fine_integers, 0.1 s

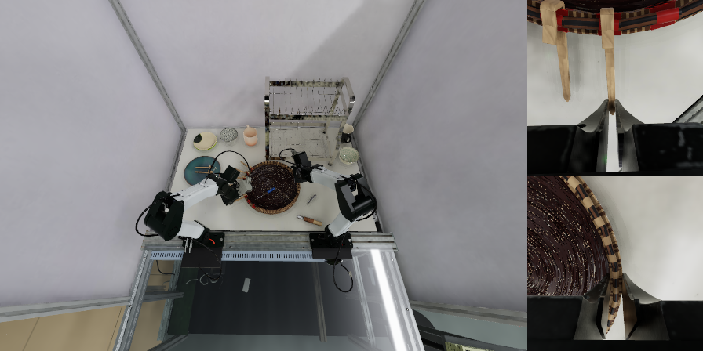R 327 -171 46, 52 10 -85, 21 -98 2, 14. L 188 187 46, 11 -23 -97, -90 -44 1, 7. Camera -190 -4 979, 50 2 -87, 1 -100 -2
32730,-17119,4599,-29612,-3239,-8545,1394,18794,18671,4584,25335,-15715,3248,703

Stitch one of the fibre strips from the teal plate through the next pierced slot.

32526,-17398,4411,-29848,-3335,-8309,0,18021,19617,4622,25620,-15583,2712,0
